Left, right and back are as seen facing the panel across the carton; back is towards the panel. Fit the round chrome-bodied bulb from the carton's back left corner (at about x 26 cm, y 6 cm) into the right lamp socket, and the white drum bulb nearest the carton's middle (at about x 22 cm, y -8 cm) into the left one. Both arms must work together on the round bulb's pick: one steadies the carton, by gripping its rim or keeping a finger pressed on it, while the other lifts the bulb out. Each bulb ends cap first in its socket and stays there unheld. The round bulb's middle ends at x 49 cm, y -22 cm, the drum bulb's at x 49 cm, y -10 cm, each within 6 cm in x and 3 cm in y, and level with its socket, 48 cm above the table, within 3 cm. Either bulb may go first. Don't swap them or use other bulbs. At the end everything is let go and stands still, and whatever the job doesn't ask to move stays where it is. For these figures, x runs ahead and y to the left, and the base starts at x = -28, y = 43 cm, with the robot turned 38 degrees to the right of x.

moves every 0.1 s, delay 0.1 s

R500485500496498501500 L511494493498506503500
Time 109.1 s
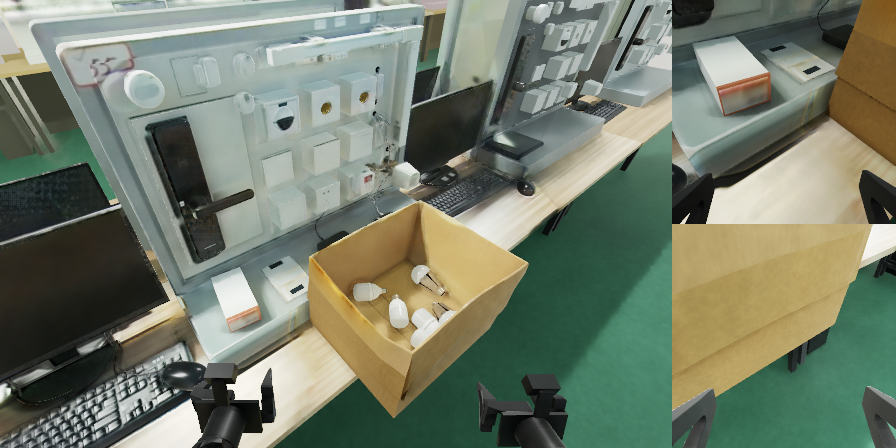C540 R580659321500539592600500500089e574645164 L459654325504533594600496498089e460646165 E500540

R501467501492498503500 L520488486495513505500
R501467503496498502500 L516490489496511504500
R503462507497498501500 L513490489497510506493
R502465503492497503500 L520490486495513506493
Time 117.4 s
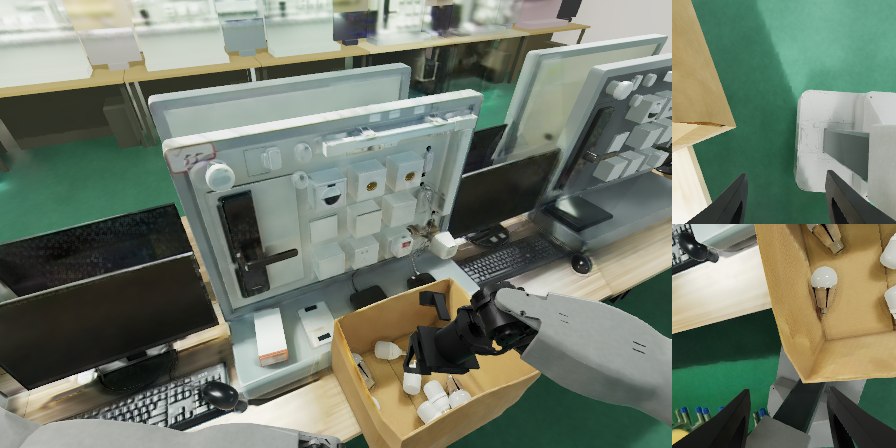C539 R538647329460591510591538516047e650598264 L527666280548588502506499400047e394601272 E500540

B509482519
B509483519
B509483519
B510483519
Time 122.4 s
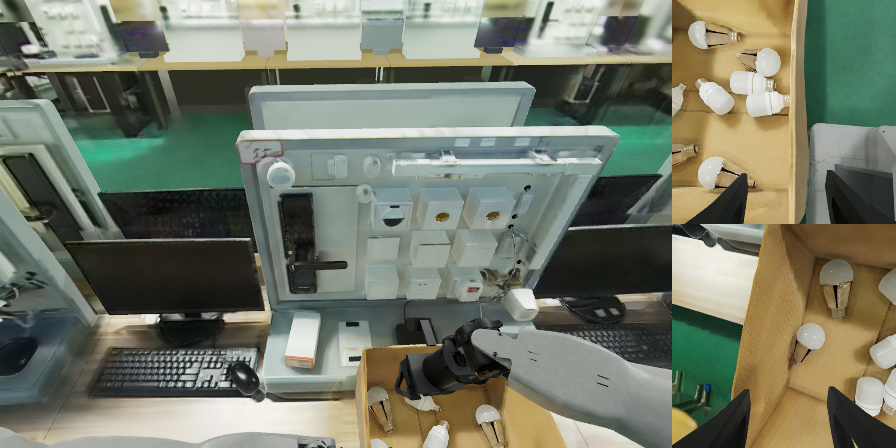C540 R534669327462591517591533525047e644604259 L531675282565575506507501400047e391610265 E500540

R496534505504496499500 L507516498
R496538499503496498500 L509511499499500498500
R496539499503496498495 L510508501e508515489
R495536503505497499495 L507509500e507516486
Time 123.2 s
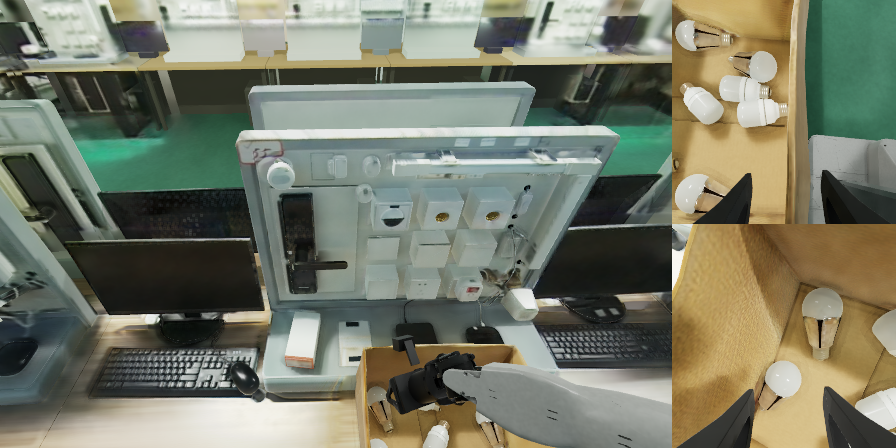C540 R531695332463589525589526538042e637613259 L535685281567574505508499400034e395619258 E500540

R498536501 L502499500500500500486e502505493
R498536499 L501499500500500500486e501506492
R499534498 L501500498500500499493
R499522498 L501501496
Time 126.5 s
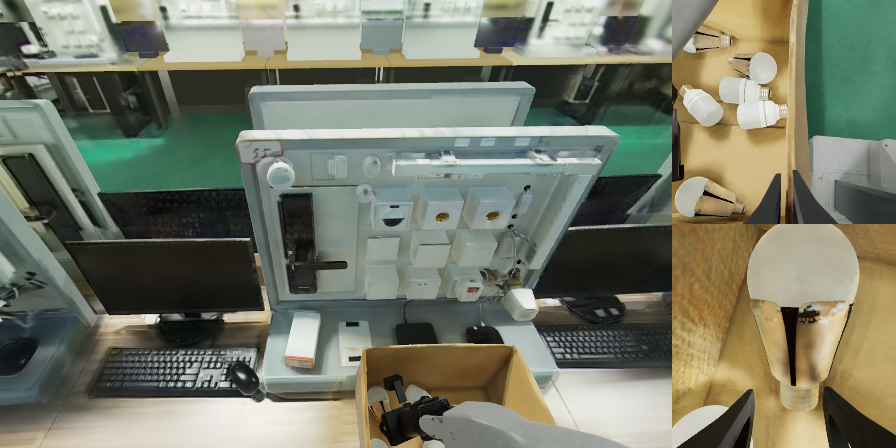C540 R532737332464590526589525539042e620628258 L536685282567574505508500400007e395621256 E500540

R499510499e493507495
R499506496
R500502497
hold
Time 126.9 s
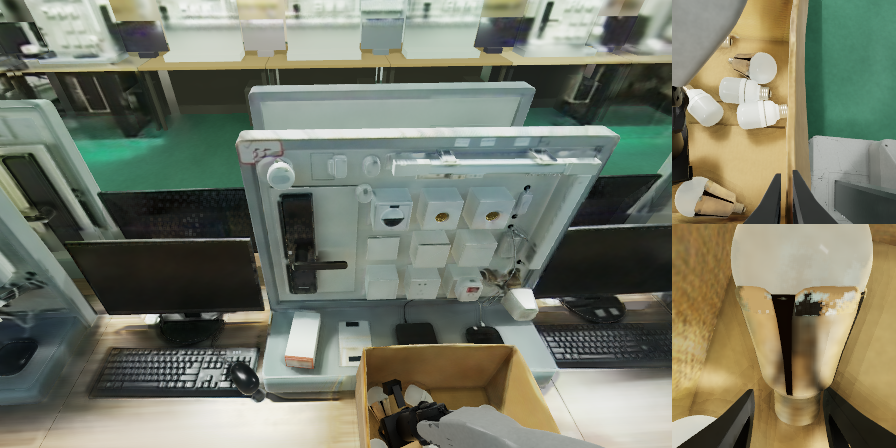C540 R531741330464590525589525539042e618630257 L536685282567574505508500400007e395621256 E500540

R501498501500500500468
R500498502500500500468
R500498501500500500482
R500498501500500500484
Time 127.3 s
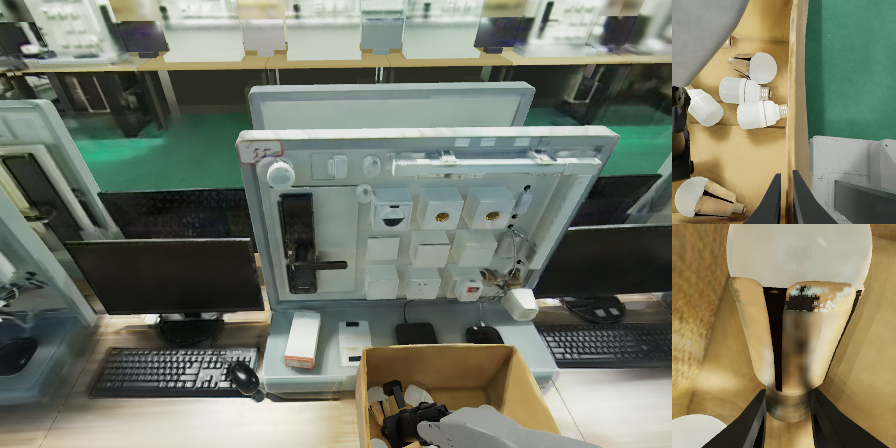C540 R531741330464590525589525539027e618630257 L536685282567574505508500400007e395621256 E500540

R500498501500500500484
R501498501500500500484
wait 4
R500497500
R500496500
R502486500
R502476500
R505467502
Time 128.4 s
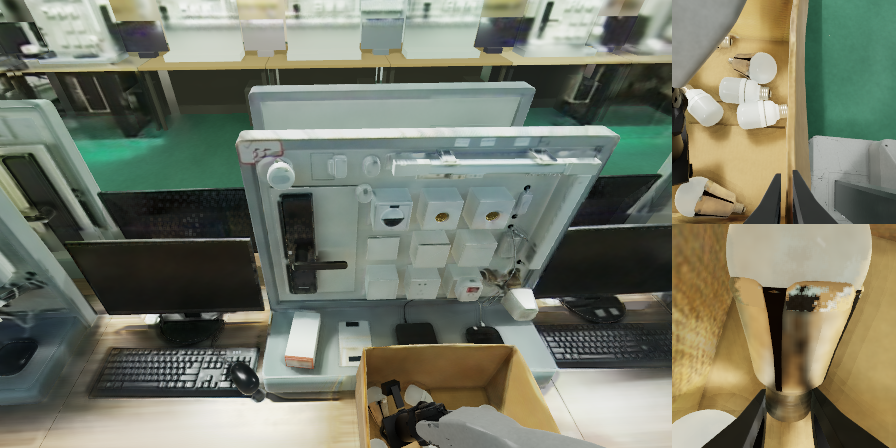C540 R529737329463590524588526539027e620629257 L536685282567574505508500400007e395621256 E500540

R510464505
R509456503
R508449501e524487490
R507442501e524486489
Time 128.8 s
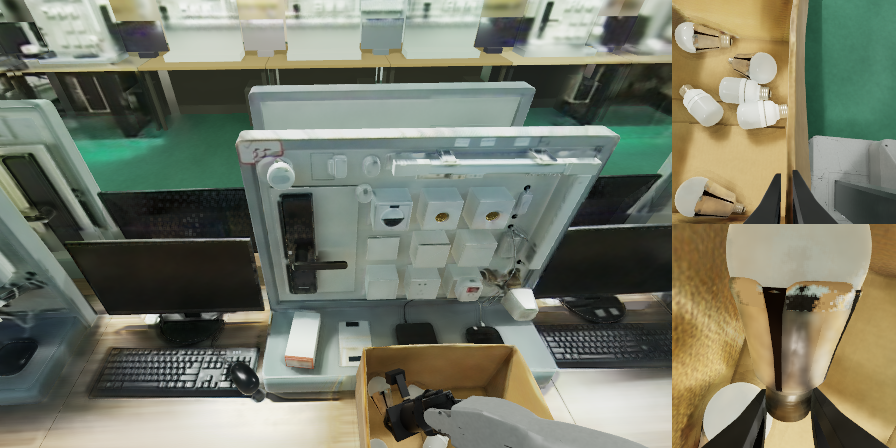C540 R532720330464590524589525539027e627624256 L536685282567574505508500400007e395621256 E500540

R507442499
R506444497502500501490
R505441498503500502490
R504439501504500503490
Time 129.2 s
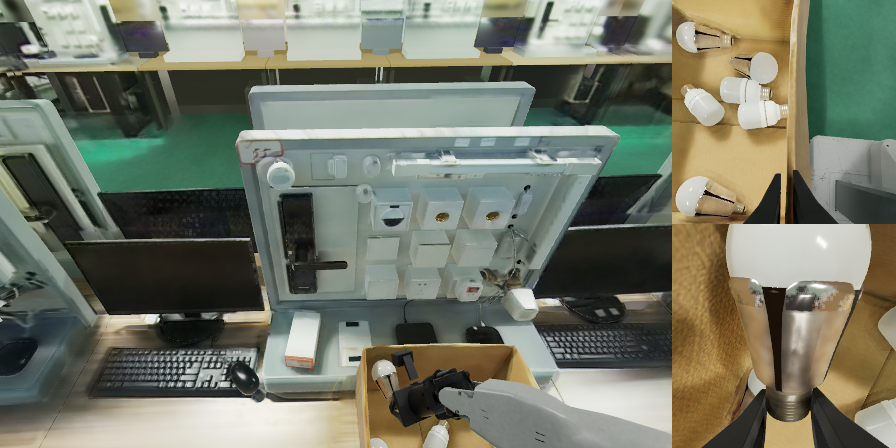C540 R533698330462589526588526539027e636618253 L536685282567574505508500400007e395621256 E500540

R504439502504500504490
R503440501504500504490
R503441500504500504490
R503464500502500502490
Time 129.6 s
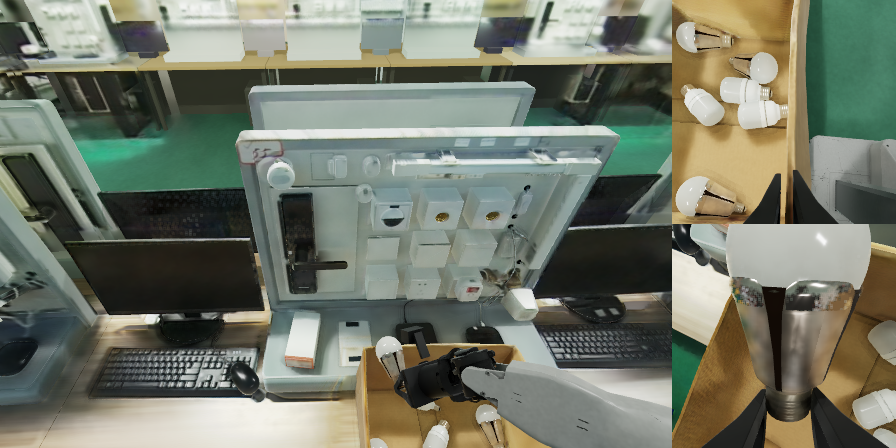C540 R533674331457585530587530540027e643611252 L536685282567574505508500400007e395621256 E500540

R503486500
R503501500
R501502498
R501501498
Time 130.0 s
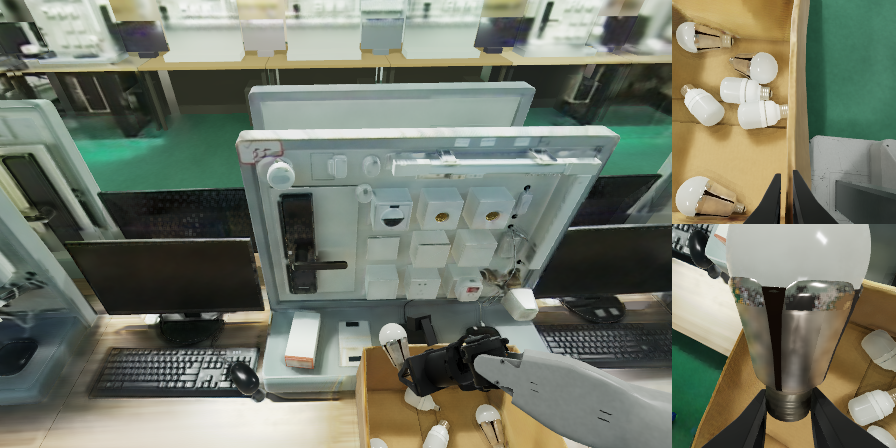C540 R534670332457584532587529541027e645608252 L536685282567574505508500400007e395621256 E500540

hold
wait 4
R500495501505494498490 L500499500500500500533
R502491501510488496490 L500498500500500500533
R503490500511486496490 L492485501500500500533
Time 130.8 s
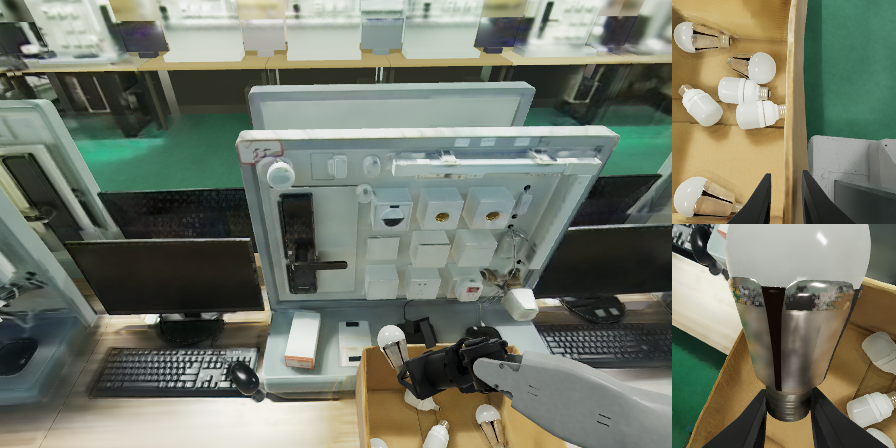C540 R533671330456584532583525549026e646608252 L536685281567574505507499400036e394620256 E500540

R506486503511488496490 L484473501500500500516
R506487506508493497490 L484475501500499500508
R504488504508491497490e508481506 L483477508500497499510
R502488501511487496490e510479507 L484475506497497498509
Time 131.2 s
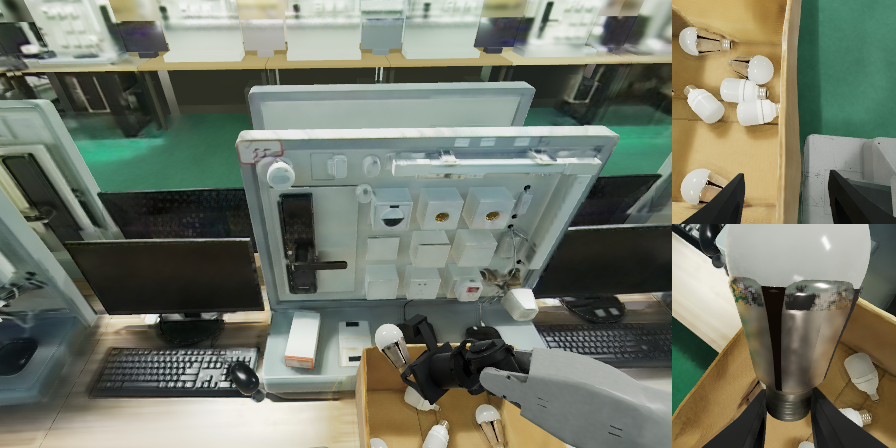C540 R534668331454582535576515564026e649603253 L531677281568574504508498400054e389616254 E500540

R505484504513486495490 L488474508493495495507
R506479509514487496490 L489481511490492493500
R505481507513487496490 L492486513489490491500
R505485503512486496490 L493488509487491491500
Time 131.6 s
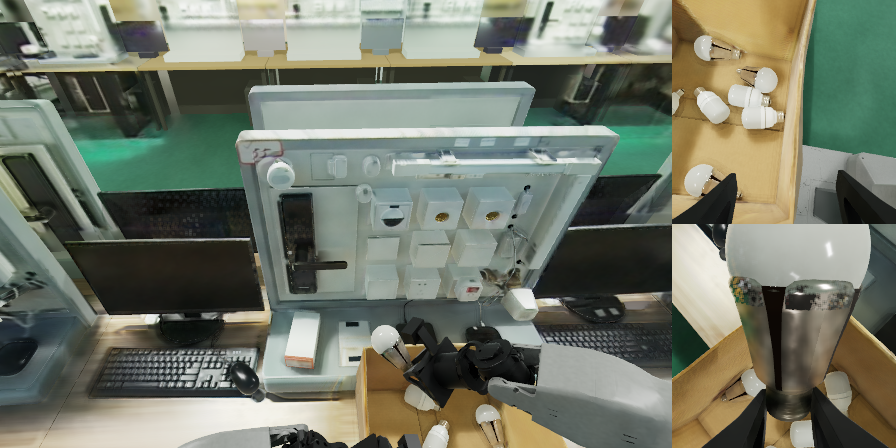C540 R536663331452578539561498579026e652597254 L528666286575566503517485403061e385613252 E500540

R504486502512486496490 L493489509487491492505
R505484505513486496490 L493488510488491492505
R504483505513487496490 L494486512489491491506
R504483505513487496490 L493487511488491491500
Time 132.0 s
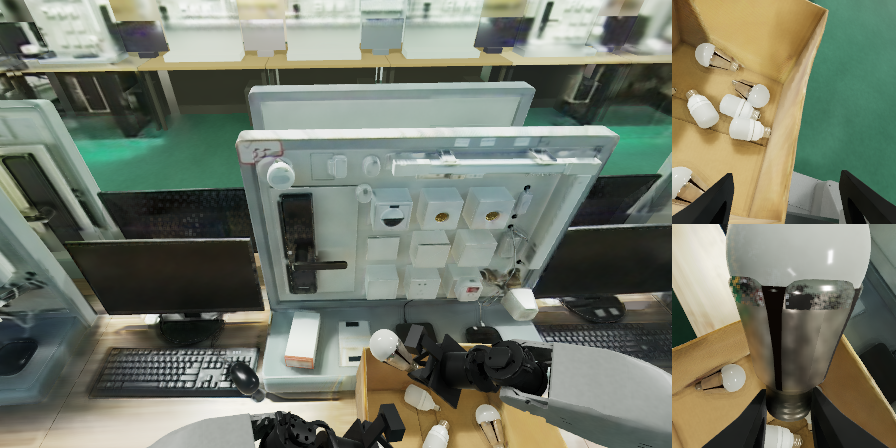C540 R537660331448575541543482589026e655591254 L526661289582557500525465410066e382612247 E500540

R504484504513486496490 L493488511487490492500
R504485502512486496490 L494487512488490492500
R504484503512486496490 L494487511488491492505
R504483504513486496490 L494487511488491491505e497502487
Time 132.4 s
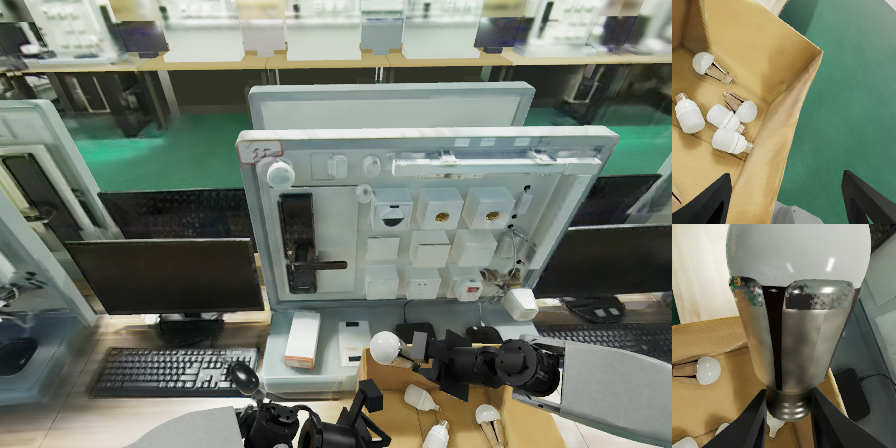C540 R538655331444572542522465591026e657586254 L524656293589546502530446422069e380612244 E500540

R504484504513486496490 L493487512488491491505e498503486
R504485503513486496490 L494488510488491491500
R504485502512486496490 L494489509487491492500
R503484502512487496490e505495493 L494488510488491492500
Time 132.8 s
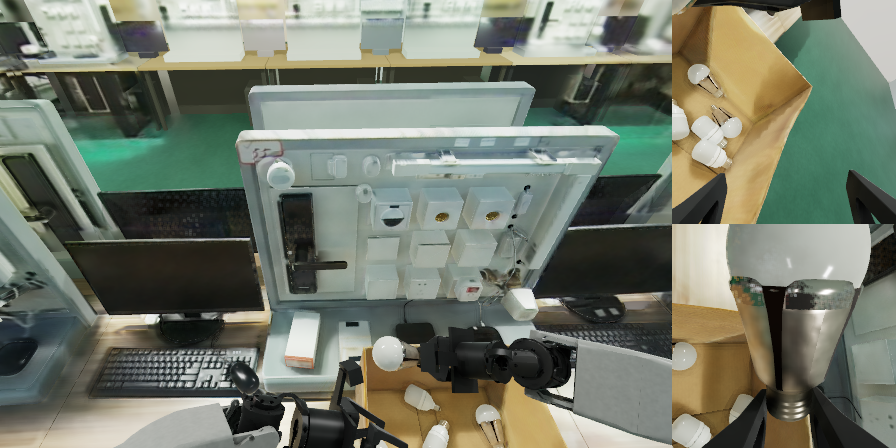C540 R539651332440568541501449586026e659583253 L522650298593535505530429437073e379613240 E500540

R503484503512486496490e505496492 L494486513489491492505
R503486501512486497490 L493487513488491492505
R505493496510486495490 L494488512488490492505
R506489500512487495490 L494488512488490492500
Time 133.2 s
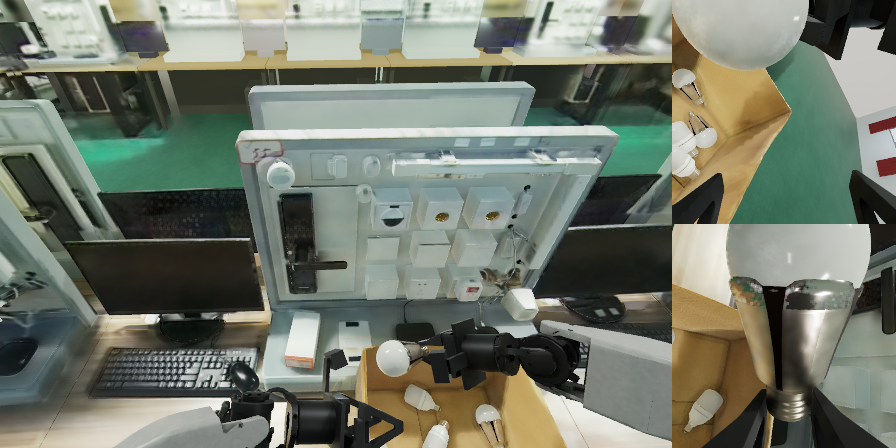C540 R540647331435566539481437575026e661581251 L520644303596525513528416454078e378613237 E500540

R504484504513486496490 L494487510488491492500
R503483504513486497490 L494486511488491491500
R503485503512486496490 L494487512488491491505e501504489
R504487501511486496490 L494487511488491492505e501505489
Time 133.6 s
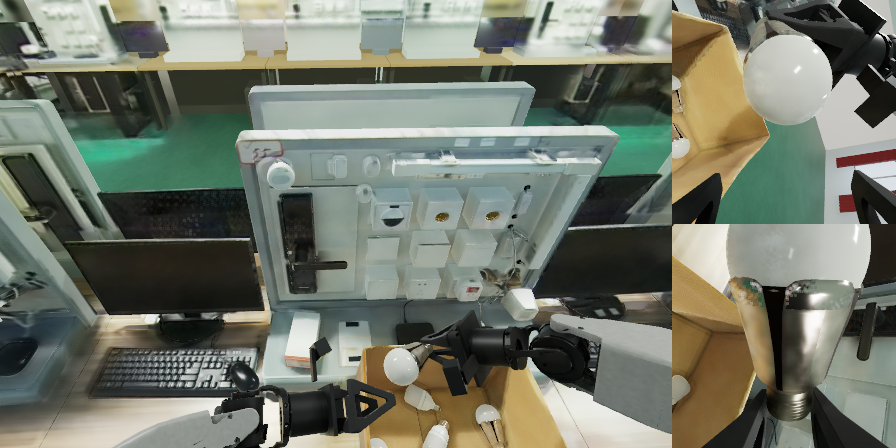C540 R540642332431563536463426557026e662578250 L518638308596515522521406472081e378613234 E500540

R505487502512486496490e503497495 L495488509487491492505
R505487503512487496490e503498494 L497486508487491491500
R504493502507493498490 L498493505493495495500
R502501498 L499497502
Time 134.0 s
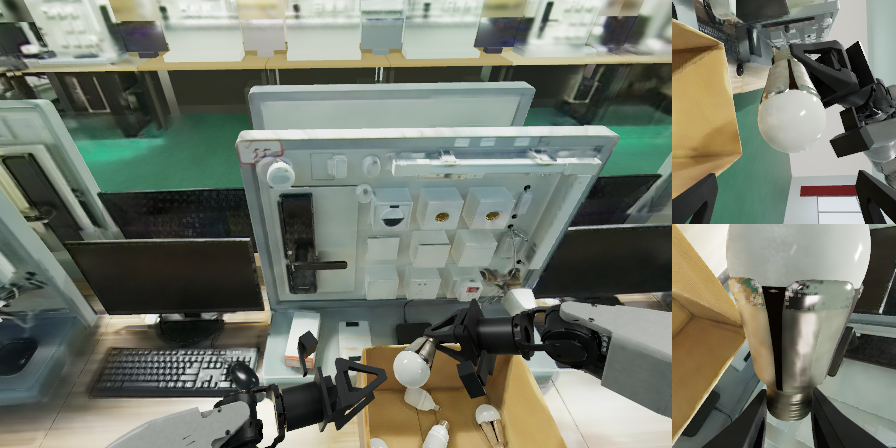C540 R541637333429561533451422538026e663577249 L516634312595509530513401490085e378614231 E500540

hold
R501498500
R501498501
R501498500
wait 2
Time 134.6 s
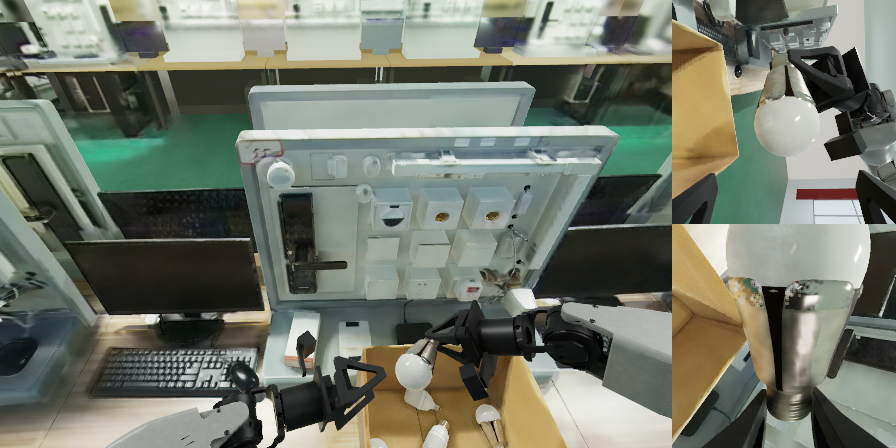C540 R542638333428561533451422538026e663577249 L516634312595510530513401490085e378614231 E500540

hold
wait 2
L514500507499500501500
L527501513498499502500
L526497512
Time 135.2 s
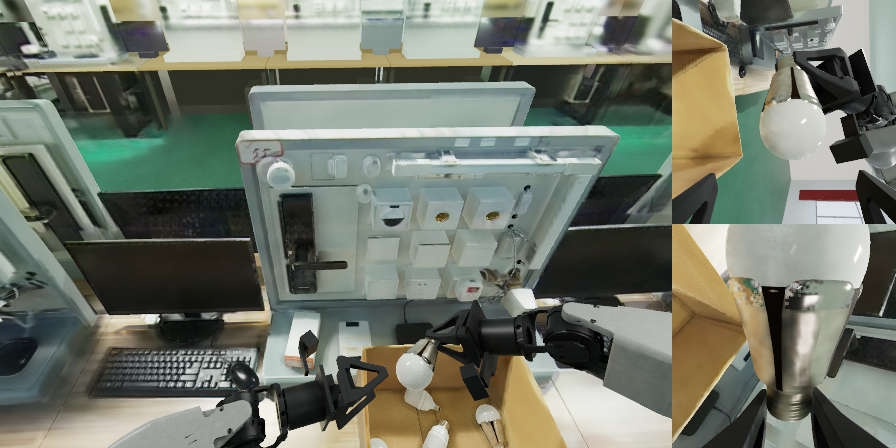C540 R542638333428561533451422538026e663577248 L519636315594513532517402491085e381617232 E500540

L526496509498500499496e525523507
L525501511497499501500e527524506
L524503509
L524500504
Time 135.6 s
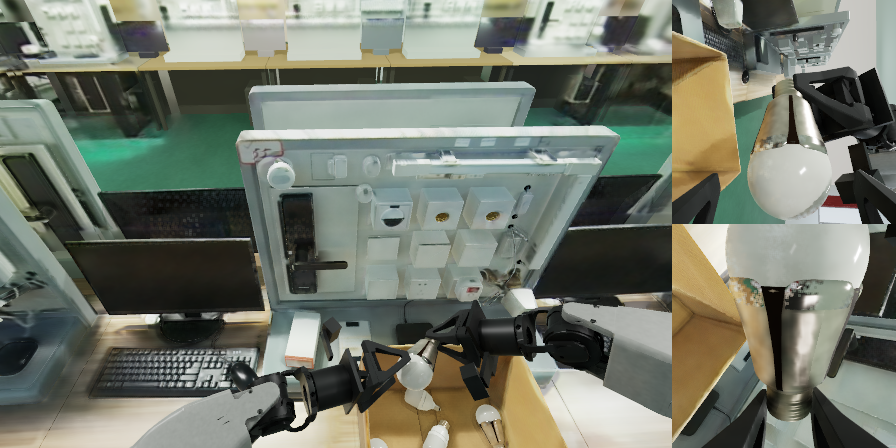C540 R542638333428561533451422538026e663577248 L530635319594514532517402493081e390625236 E500540

L514500503
L507501505
L503500502500500500463e508507496
L501500501500500500463e507507494
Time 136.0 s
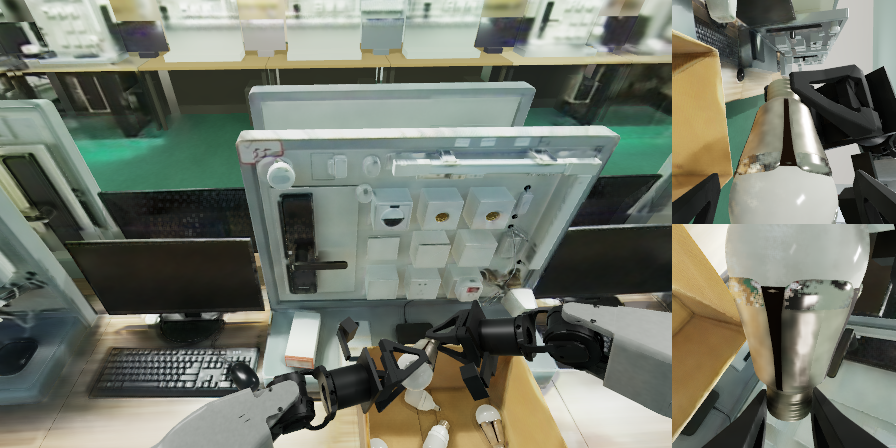C540 R542638333428561533451422538026e663577248 L533635320594514531517402493068e395629238 E500540

L502499499499500499477
L502500498499500499486
L501499499500500500486
L501499499500500500486
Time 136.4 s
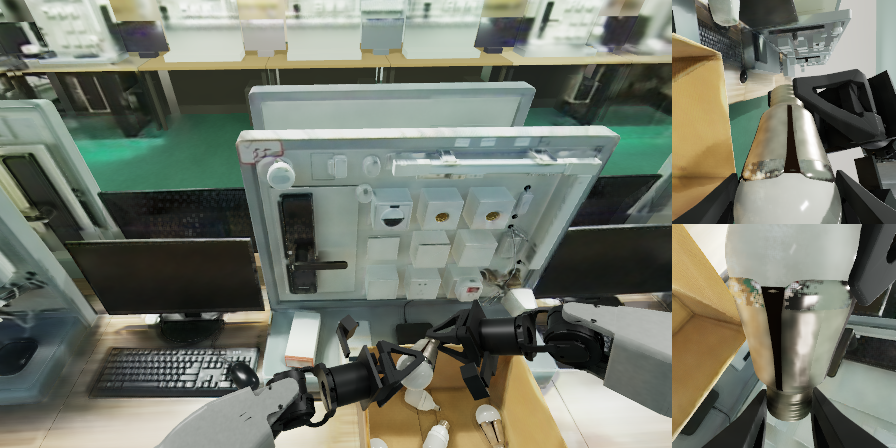C540 R542637333428561534451422538026e663577248 L533636320594514532517402493059e396630237 E500540

R500500500500500500525
R500500501500500500525
R500499500500500500520
hold
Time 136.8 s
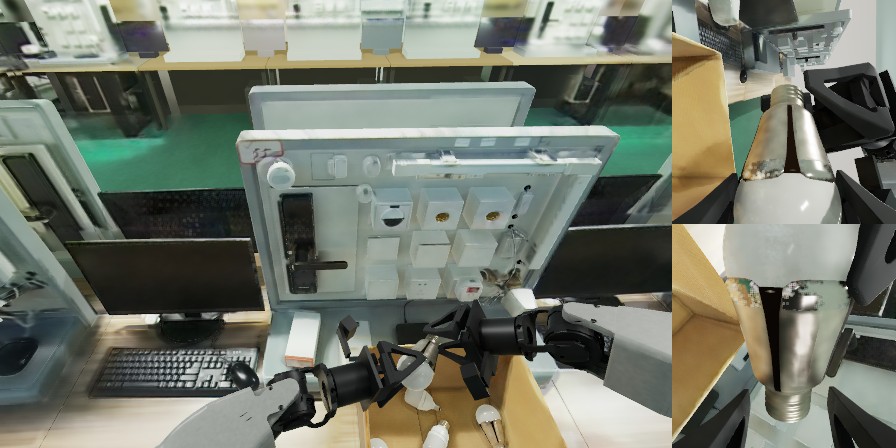C540 R542637333428561534451422538049e663576248 L534636320594514532517402493059e396630237 E500540

R507493497
R514488494
R524492492498500498500 Le504504495
R529498493497500497500 Le505505494
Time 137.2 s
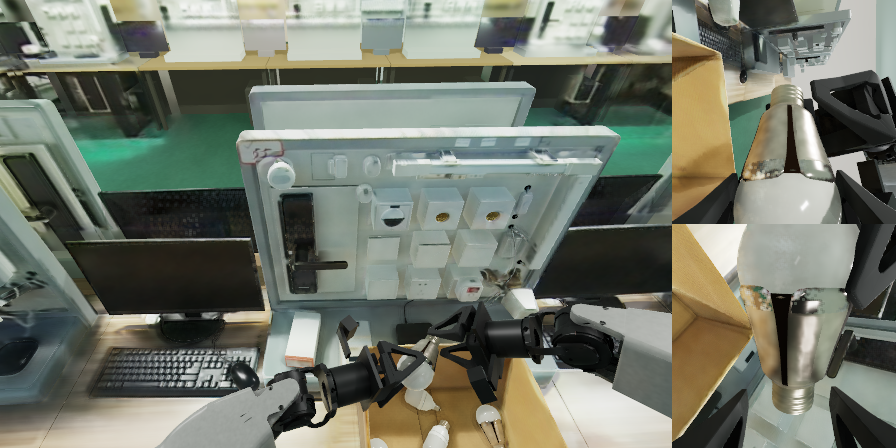C540 R546636330428562532450423539050e665575245 L534636320594514532517402493059e396631236 E500540

R526513498496499495506
R522526500495499494506
R521533502494499493500 L499499501
R515533501493498494505 L499498501
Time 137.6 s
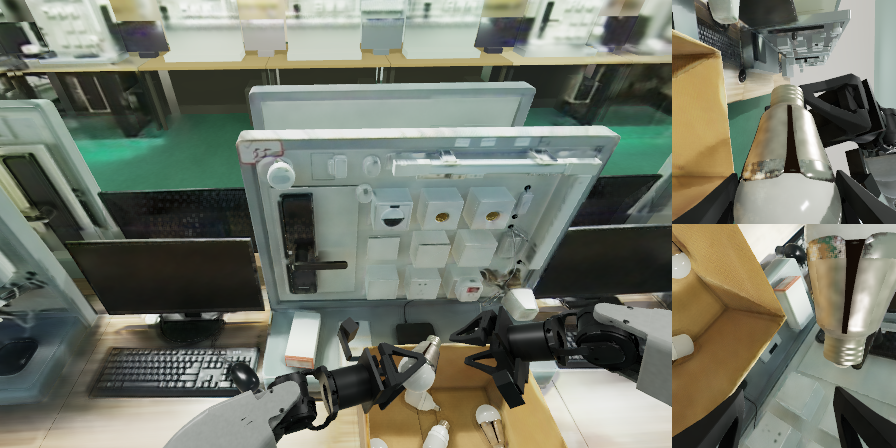C540 R556644329433569527444429543055e666573242 L534636319594514532517402494059e397632235 E500540

R513533501493498494505
R514534501493498494500 Le505504494
R508521500496498497500e496510503 Le506505494
R507522500496498496505e495512504 L504498504499499499490
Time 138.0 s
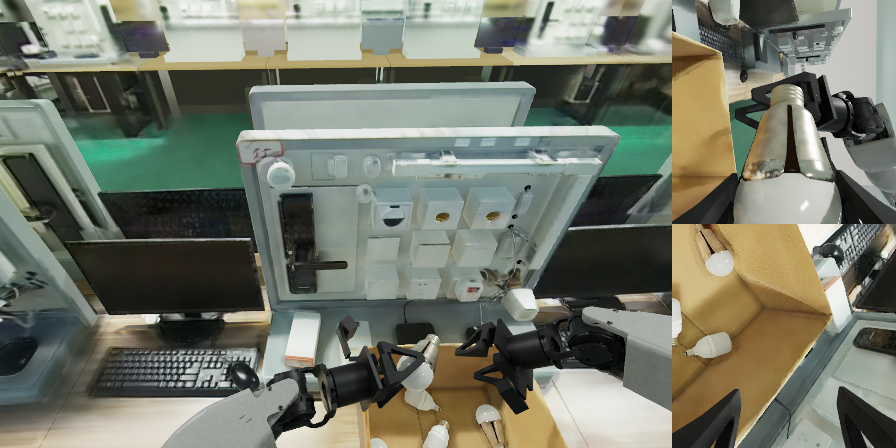C540 R562656329438576518438438548059e664576245 L533635321593514533517402493059e398633235 E500540

R508530498493498494505 L507498507499498500490
R508535496492498493500 L506495511500497499490
R503529500493499493500 L511491521501494499490
R500528499492500491500 L515490530501491499490e532517506
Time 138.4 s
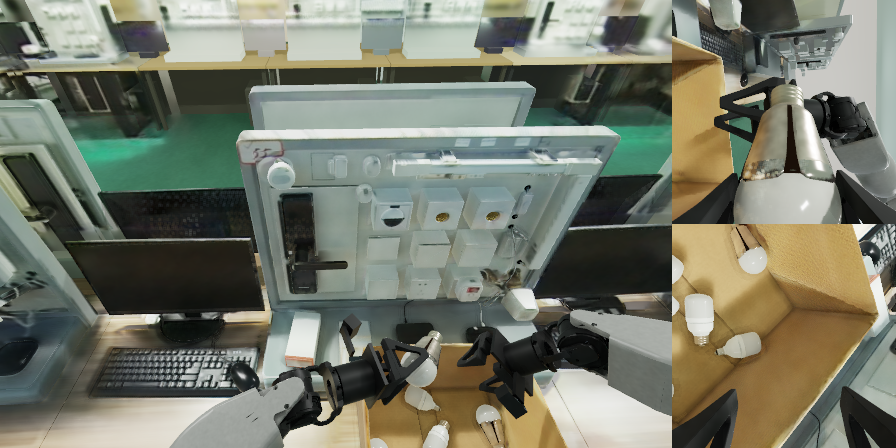C540 R566667328445583510431448551063e662580248 L536636323592514536517402495059e403636235 E500540

R498527499492500491500 L518487533501490499490e537519507
R494526499492500491500 L521485531501490498490
R494525500492500490500 L520488531501491499490
R492524500492500491500e482520517 L517490532501491500490
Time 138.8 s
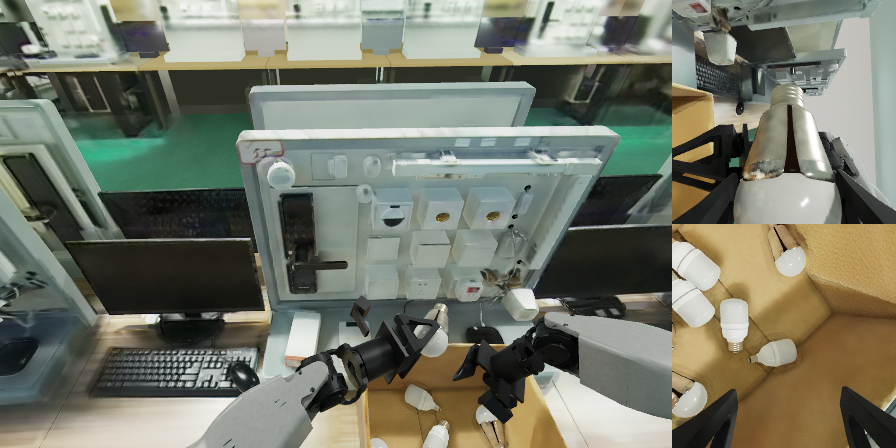C540 R566679327458591499425466557063e657586254 L544633335587514548518402496059e415641239 E500540

R491523499492499491500e480522517 L519488532501490499490
R491526498491500491500 L523487530501490499490
R492529492491500491500 L523488527501491499490e542511509
R491528496493500492500 L527489523501492499490e545510508
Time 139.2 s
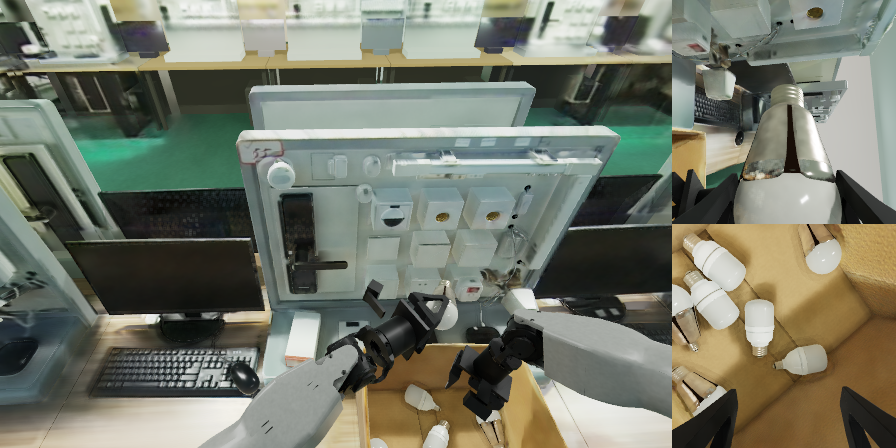C540 R565689326470595488422483560063e650592262 L551630347580513559519402497059e428645244 E500540

R493529498493500492500 L530489521501491498490
R494528500493500492500 L530491520500492499490
R494531499496500496500e480523506 L532491517501492499490
R494534500e483525499 L533490517501492499490
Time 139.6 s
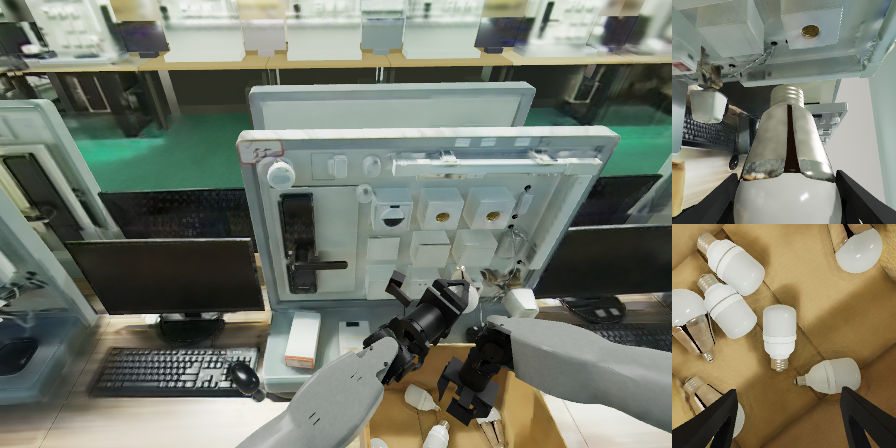C540 R563699326480596481420495560063e643599266 L562628355572513569519402499059e444647248 E500540

R497539495 L536491514500492499490
R500527492 L524493509500495499490e534501501
R499525496 L523492509501495499490e535500500
R497529501 L526494512501494499490
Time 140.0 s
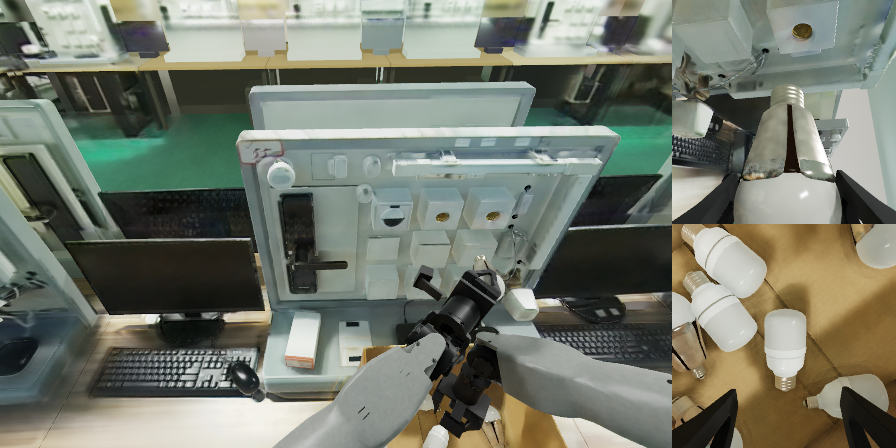C540 R563712323479596479421496561063e637606266 L574625358566511574518402498059e459647251 E500540

R497536504 L533497515499492499490
R496524499 L525493508500495499490
R497511494e493510496 L526488508501495499490
R498501498e497506496 L526492514501493499490
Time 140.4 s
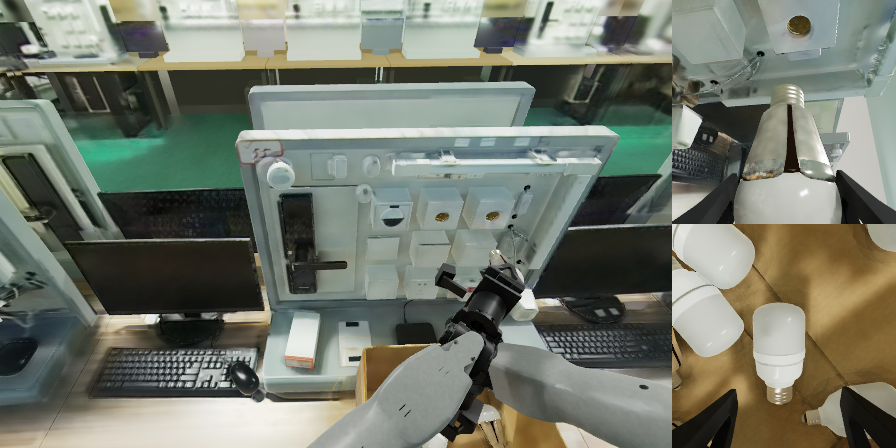C540 R563722325480596480420496560063e633610267 L585625361560510579518402499059e472646252 E500540

R499498501 L530497517500491500490
L526492520500494499490
L519490521e518484523
L510493522e506485525
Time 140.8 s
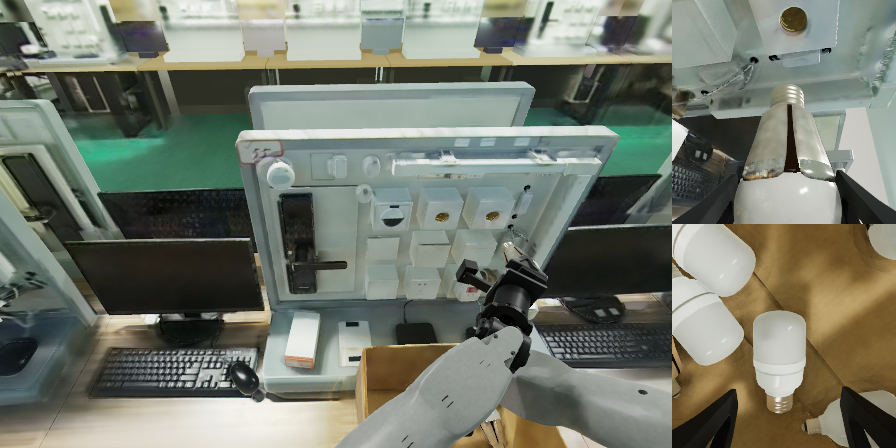C540 R562721325479596480421495561063e633611266 L596624367554510583517401501059e482642256 E500540

L497496525
L493498522
L496499516
L498500511e495492514
